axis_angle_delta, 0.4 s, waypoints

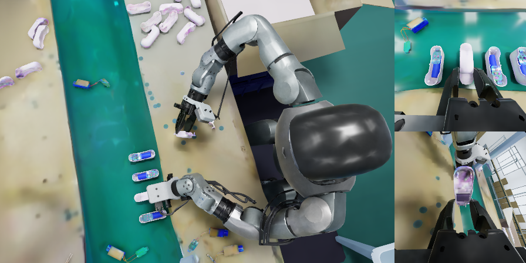R 287 -130 100, 51 75 -43, 73 -11 68, 25. L 404 44 30, 76 5 -65, 7 -100 0, 25. Camera 266 48 864, -3 -21 -98, -99 16 0

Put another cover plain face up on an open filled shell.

right position: 0.3 2.4 1.4; rotation: 0.72 -0.62 0.31 12.4; gripper: 0.0
left rotation: 0.49 -0.60 0.63 0.2; gripper: 0.0
